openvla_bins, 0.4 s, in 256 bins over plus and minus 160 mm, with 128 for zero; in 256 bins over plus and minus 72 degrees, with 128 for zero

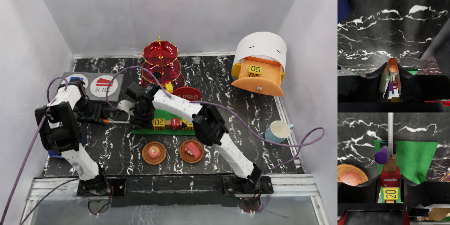R -107 46 1008, -33 47 82, 3 -86 51, 42. L -311 41 1017, 12 52 85, 5 -86 52, 20. Camera 940, -2 -51 -86

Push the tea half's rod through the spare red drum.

128 128 128 128 128 128 82 136 128 128 128 128 128 20
